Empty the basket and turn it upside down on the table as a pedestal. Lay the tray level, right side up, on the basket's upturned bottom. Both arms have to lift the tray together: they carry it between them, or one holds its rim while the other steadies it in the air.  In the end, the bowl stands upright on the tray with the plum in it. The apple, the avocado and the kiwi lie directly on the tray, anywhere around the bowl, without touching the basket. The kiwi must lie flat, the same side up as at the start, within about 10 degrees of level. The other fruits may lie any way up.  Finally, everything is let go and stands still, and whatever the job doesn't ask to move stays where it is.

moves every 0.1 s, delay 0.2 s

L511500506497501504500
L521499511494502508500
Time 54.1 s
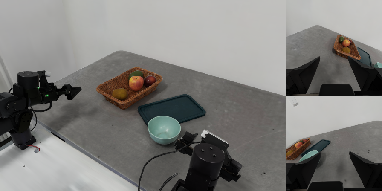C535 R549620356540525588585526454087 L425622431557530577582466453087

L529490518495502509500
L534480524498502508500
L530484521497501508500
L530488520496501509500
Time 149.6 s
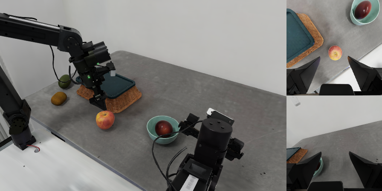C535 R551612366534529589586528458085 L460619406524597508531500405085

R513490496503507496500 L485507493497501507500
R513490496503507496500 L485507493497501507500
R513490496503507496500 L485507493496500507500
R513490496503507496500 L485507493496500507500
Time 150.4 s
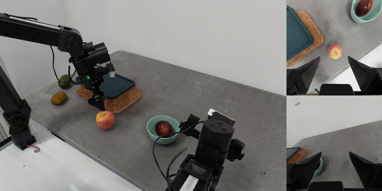C535 R551612365534529589586528458085 L459620406522597507531500405085

R513489496504507495500 L491505495497501504500
R513488496504507495500 L491505495498500504500
R513488496503507495500 L491505495498500504500
R513488496503507496500 L491505495498500504500
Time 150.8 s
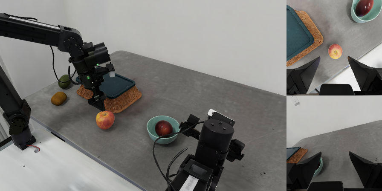C535 R551613365534530589586528458085 L459620406522597507531500405085

R514488496503507496500 L491505495497500504500
R514488496504507496500 L491505495497501504500
R514487496504507495500 L491505495497501504500
R513487496504507495500 L491505495498500504500
R513487496504508495500 L491504495498500504500
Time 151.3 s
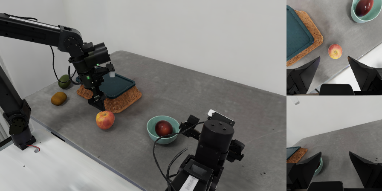C535 R551613365533530589587528458085 L459620406522597507531500405085

R514488496504508496500 L491504495498500504500
R514488495503508496500 L491505495497500504500
R515488495503508496500 L491505495497500504500
R515489495503508496500 L491504495498501504500
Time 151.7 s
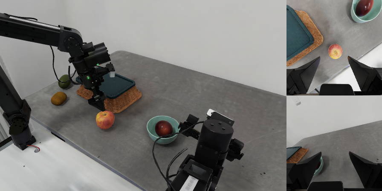C535 R550612366533529590587528459085 L459620406522597507531500405085

R515488495504508496500 L491504495498501504500
R514487496504507496500 L491505495497500504500
R514487496504507496500 L491505495497500504500
R514487496504507495500 L491505495498500504500
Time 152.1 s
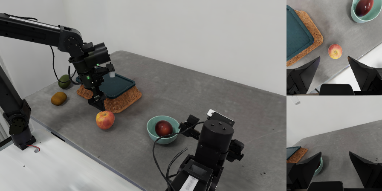C535 R551613365533530589587528459085 L459620406522597507531500405085

R514487496504508495500 L491504495498500504500
R514487496504508495500 L492515494498501504500
R514488496504508496500 L493525493497502504500
R514488495504508496500 L494534493497502504500
